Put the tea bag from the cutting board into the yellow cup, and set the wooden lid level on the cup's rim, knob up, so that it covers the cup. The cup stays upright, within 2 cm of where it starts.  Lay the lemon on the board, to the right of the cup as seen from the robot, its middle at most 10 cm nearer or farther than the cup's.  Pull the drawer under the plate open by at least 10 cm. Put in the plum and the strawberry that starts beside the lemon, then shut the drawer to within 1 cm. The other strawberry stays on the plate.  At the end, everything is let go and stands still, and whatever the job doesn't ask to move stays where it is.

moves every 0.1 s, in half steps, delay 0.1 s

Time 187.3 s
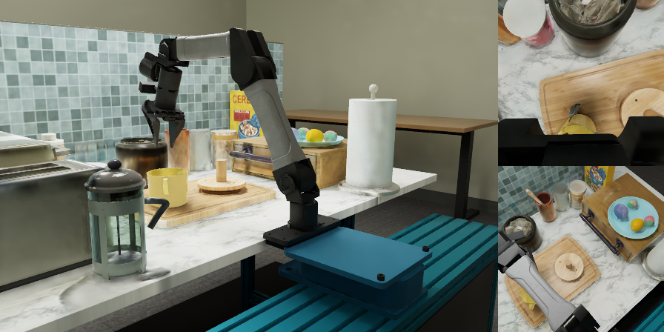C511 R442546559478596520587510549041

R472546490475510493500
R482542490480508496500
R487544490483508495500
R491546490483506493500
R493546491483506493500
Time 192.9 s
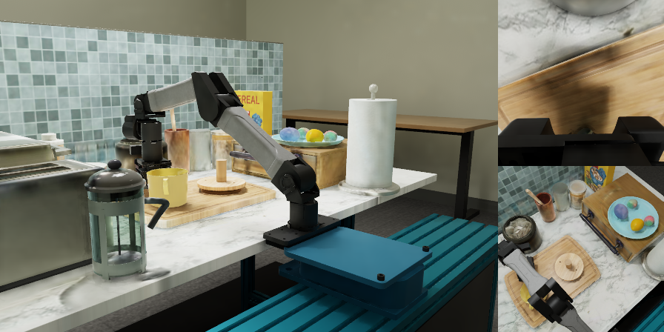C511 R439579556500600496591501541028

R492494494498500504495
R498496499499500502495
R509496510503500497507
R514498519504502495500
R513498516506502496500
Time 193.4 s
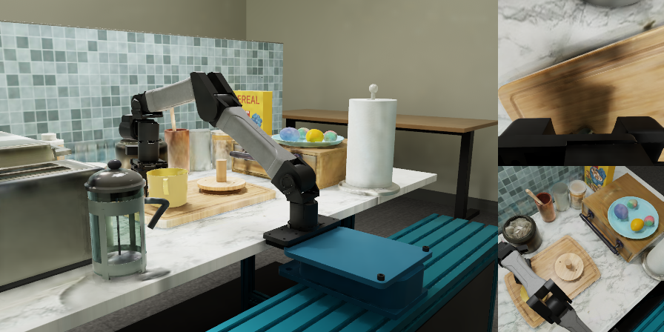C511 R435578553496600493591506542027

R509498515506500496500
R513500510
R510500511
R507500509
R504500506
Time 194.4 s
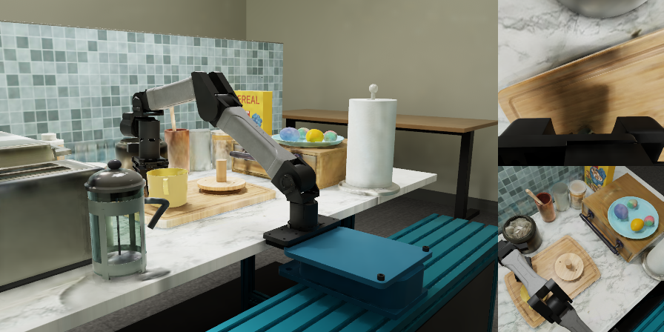C511 R436577556496600497591505541026

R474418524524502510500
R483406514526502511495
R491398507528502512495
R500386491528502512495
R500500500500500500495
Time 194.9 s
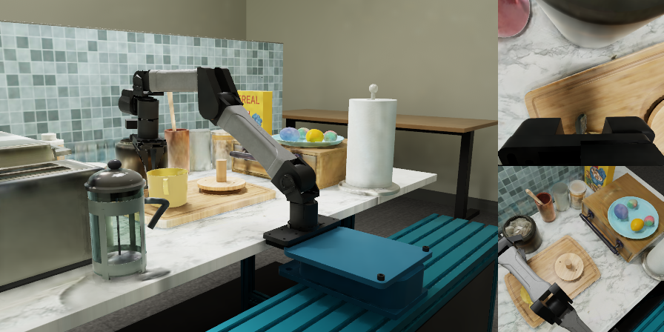C511 R434563561492599511591503541016

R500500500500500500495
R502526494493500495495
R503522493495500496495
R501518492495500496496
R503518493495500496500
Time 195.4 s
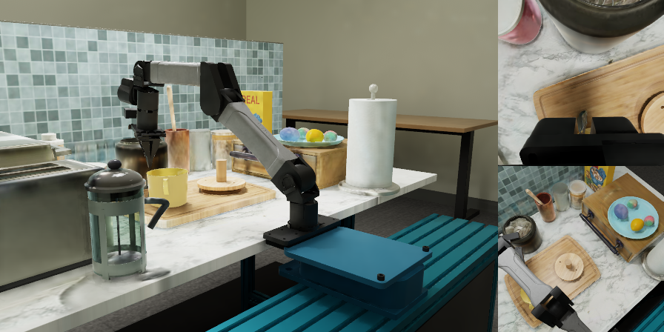C511 R433558561489598515591503542000

R501518492495500496500
R504524486493498495540
R503528482491498496540
R505532478489498495534
R501520483492500499513
R500512485494500499500
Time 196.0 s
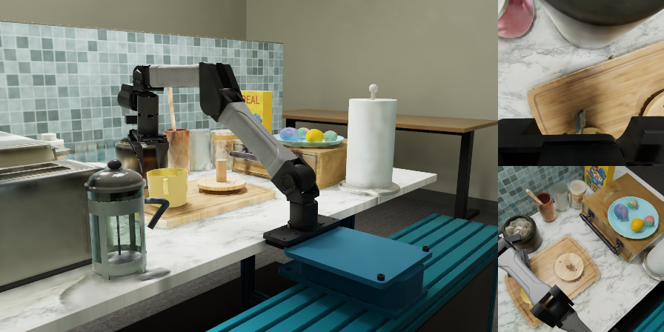C511 R435562560493599512591501542044

R499512482493500501500
R498512480493500501500
R499508478492500503500
R496498483494500504500
R496490485496500505500
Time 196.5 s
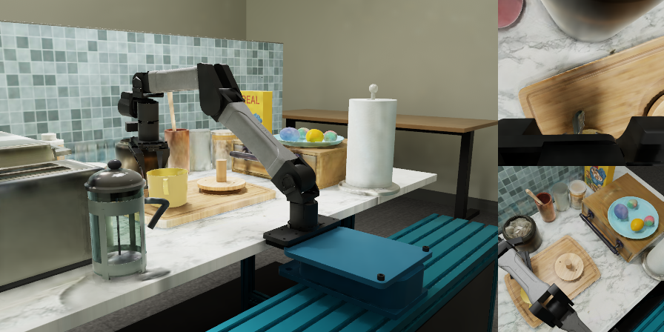C511 R436567559496600509591500542044

R492484488497500507500
R492484488498500506500
R494484489498500506500
R494484489499500506500
R493484491
R495484491
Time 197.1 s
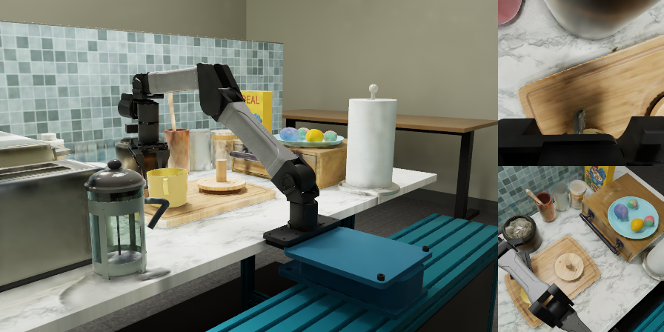C511 R436567558495600507591501542044

R493484495
R495488496
R496496498
hold
R502504501
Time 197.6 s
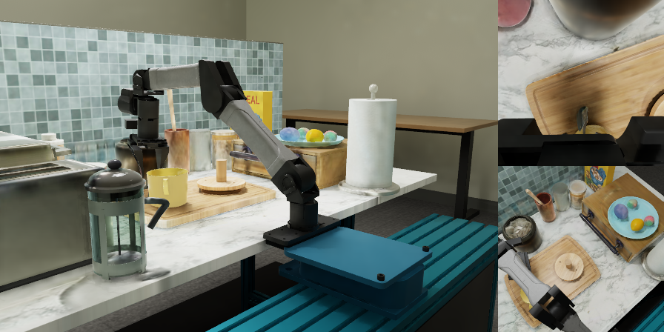C511 R435564557492599508591503542044

R502504501
R502504501
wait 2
R503518503495500496500
R505534504491500492500
R503550503488500488500
R500562504486500487500
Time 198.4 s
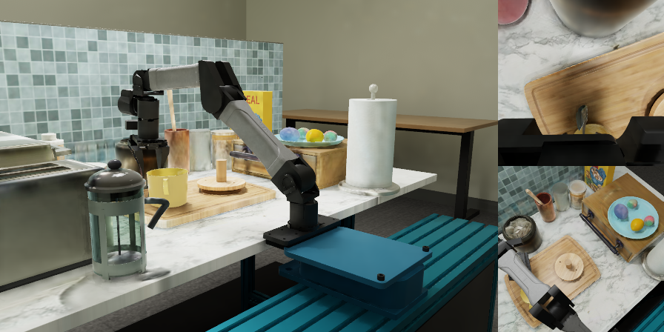C511 R435565557494600506591503542044

R501568503486500487500
R504558502490498489500
R501546503492498492500
R500540504495498496500
R502540505
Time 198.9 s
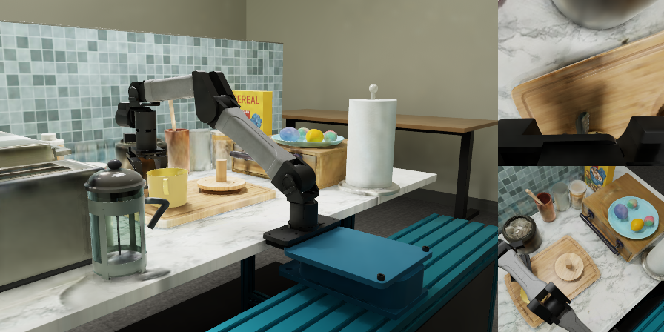C511 R435571556499600502591500542044

R506546502495500496500
R512548498494500493500
R510538498494498493500
R506526501495498496500
R506524502
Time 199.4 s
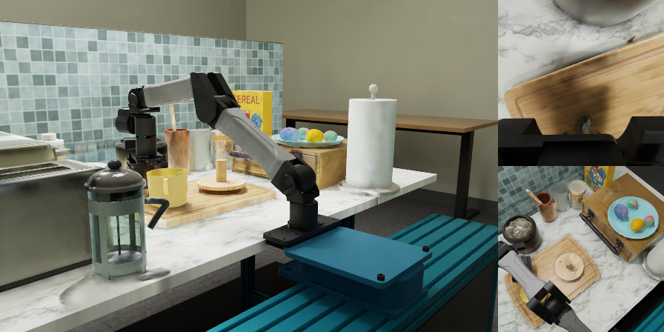C511 R435576556499600501591500542044

R506524502
R508524501495500496500
R508520501495500496495
R508520501495498496495
R506520501495498496495
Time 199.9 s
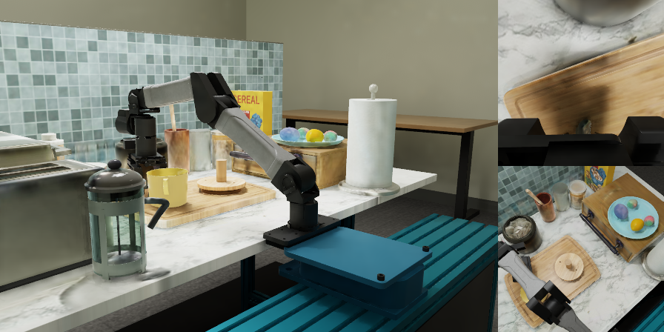C511 R435576556499600501591501542037

R506520501495498496495
R506520501498500495495
R506520502498500495495
R506518502498500495495
R506512502499500497495
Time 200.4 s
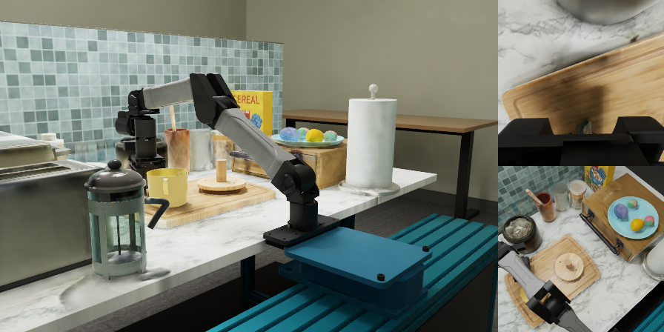C511 R435578556500600500591500542023

R502502505500500500495
R502496505502500501495
R500496504502500501495
R499496502502498501495
R498496499502498501495
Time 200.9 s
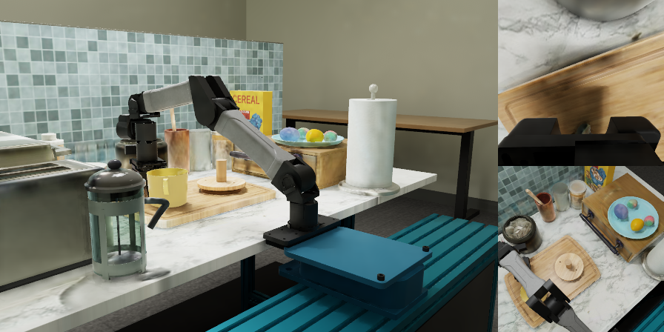C511 R436579556501600499591500542020

R498496499502500501507
R498496499
R498496499
R498496499
R498496499
R498496499
R498496499
R500496500
R500496500
R500496500
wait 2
R500496500
R492484508503500503500
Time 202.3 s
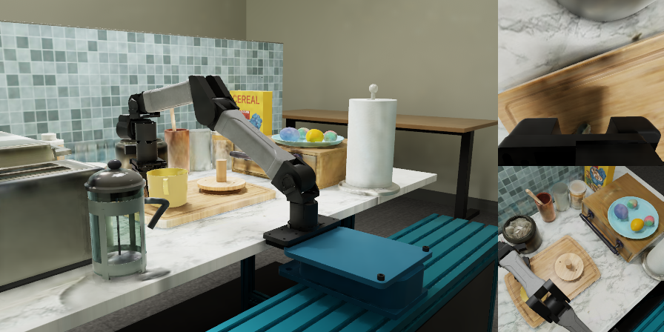C511 R436579556501600499591500542019

R485470515507500505500
R477446523512500512500
R470432529519500517500
R482412521523500517500
R485380520529502519500
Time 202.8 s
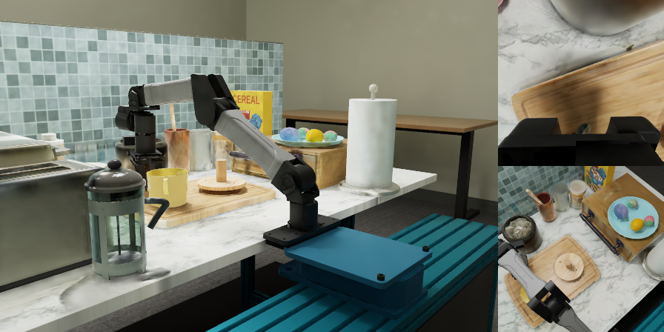C511 R433573558496600504591502542019

R493348512534502521500
R500338500536502522500
R502386494527502514500
R505440493515502505500
R505494498504502495500
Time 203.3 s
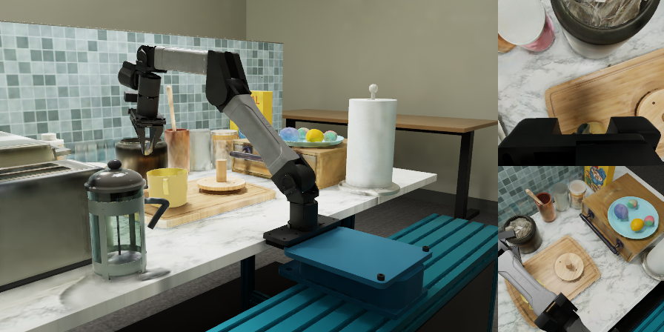C511 R432546559481595524590507543019

R504520500499502493500
R503520497499502493500
R503518497499502493500
R500514500
R498512499
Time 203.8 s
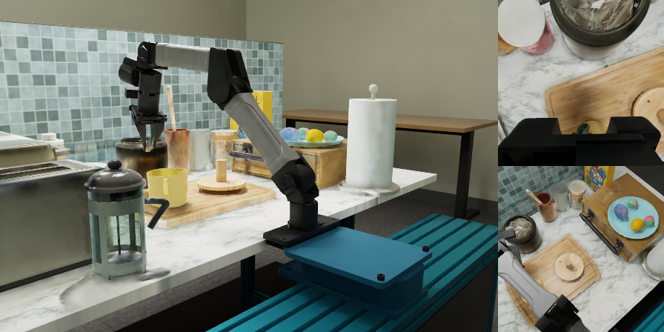C511 R433547560484596524591505542019

R496512498
R496510498
R496502500
hold
R497496503
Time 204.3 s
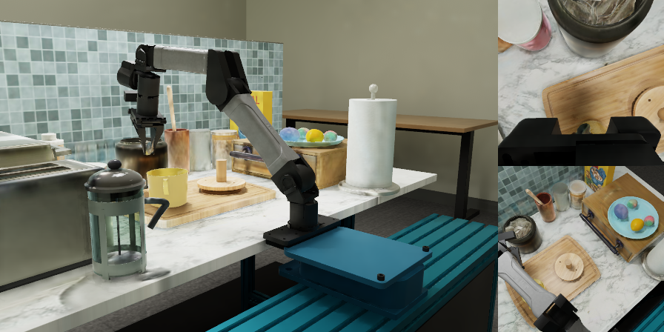C511 R433549559486596523591503542019

R497494503
R497494501
R499496502
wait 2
R516492483
R533486464502496501500
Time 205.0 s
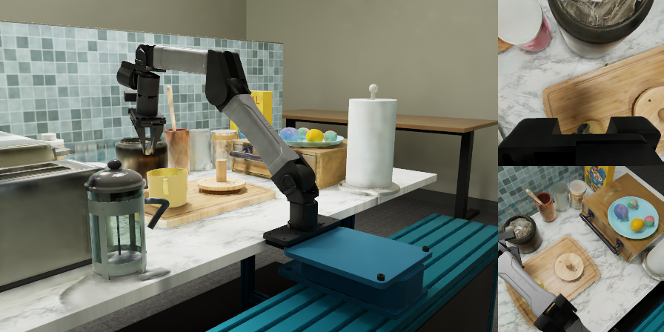C511 R433549559485596524591504542019

R557474444503494499500
R563452434507492503500
R564440438510492507500
R561464444509492504500
R562494448508494501500
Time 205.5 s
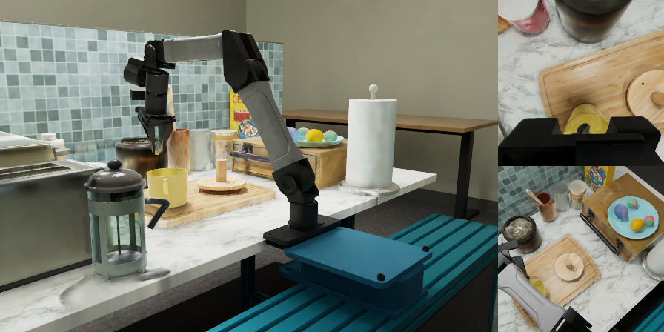C511 R443545548484595525589503546019

R549540462505494498500
R534564476504492495500
R522576490504492495500
R519574495504492495500
R519560497503492497500
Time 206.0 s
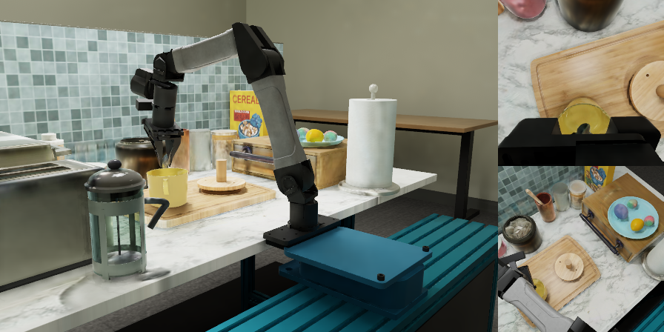C511 R447556544484595527588502547019

R519544497503492497500
R517538496503492497500
R517534496502494496500
R518532495500494496500
R518530495500494496500
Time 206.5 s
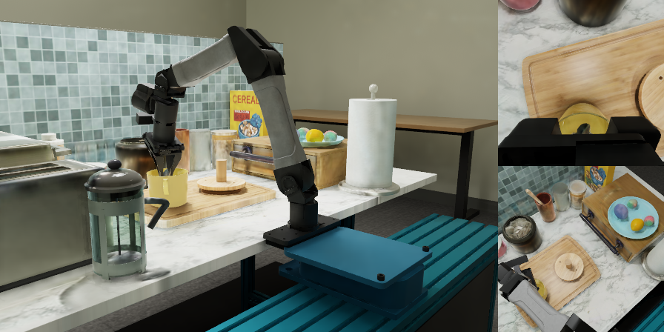C511 R446564545482594529587501549019

R518532495500496496500
R518532495499496493500
R519532495499496493500
R517532496499496493500
R520534493499496493500
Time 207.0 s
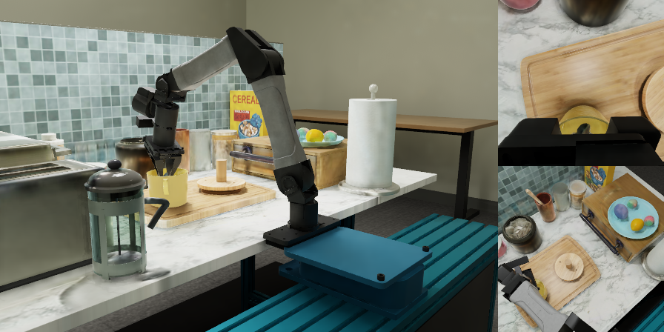C511 R446567545481593530587502549019

R520532493497496492500
R520528493497496492514
R520524493499496493511
R518522493499496493505
R520522493499496493500
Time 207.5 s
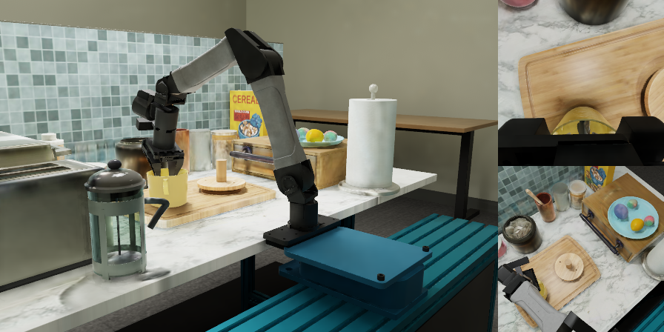C511 R446568545481594530587501549028

R520520493499496493500
R516516494498496495500
R508508497
R502502501
hold
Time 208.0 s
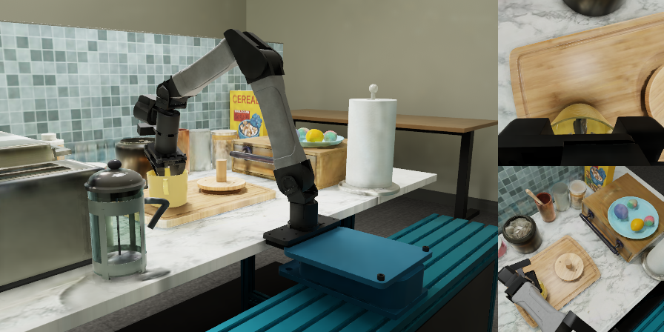C511 R448571544484594529586499551029

hold
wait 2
R491468505
R485436509
R483392510506500507500
R477362514513500514500
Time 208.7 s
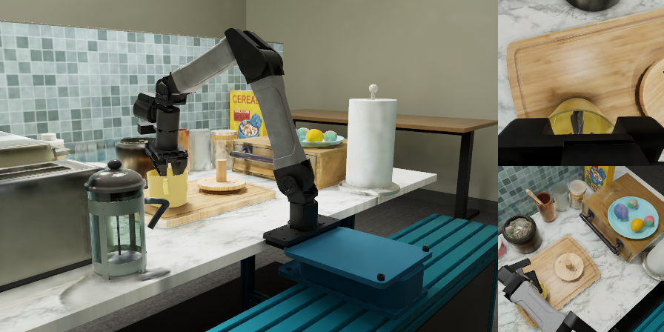C511 R449565544487595527586497552029

R504372515513502514500
R524376521515502515500
R543394532517502516500
R554412545515502515500
R566426548514500513500
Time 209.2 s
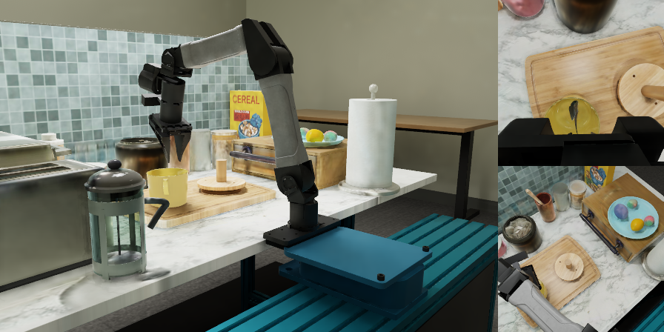C511 R454548547482593533586499550029

R575448543512498507525
R578466536508496506525
R576474535506496507512
R551478522504494506500
R549482523506494507500
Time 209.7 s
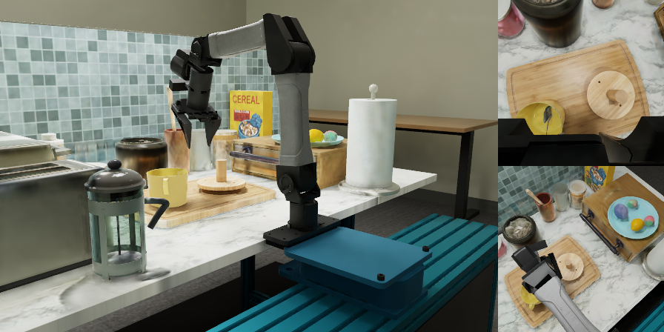C511 R471543558482591539588497547055

R553488529507494509500
R566494533507494509500
R551490524506494507500
R541498522506492507500
R533504525505492509500
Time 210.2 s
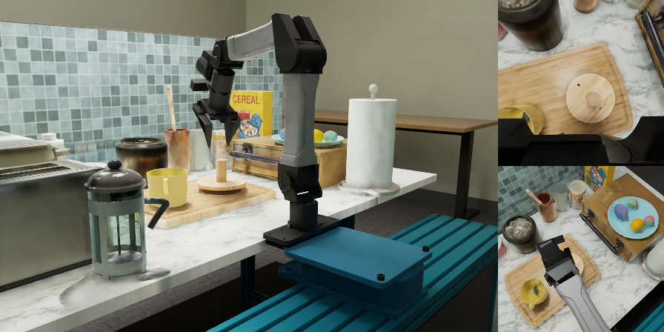C511 R481544565480588542588497548055

R535510524503494508500
R533506521504494506500
R513504514504494506500
R502504510504494506500
R497504507504496506500
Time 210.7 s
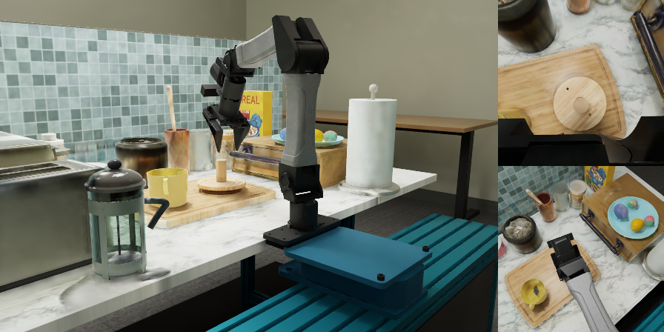C511 R486548571478587544587498549055

R498508504
R498510504
R498510506
R499512506
R499516506
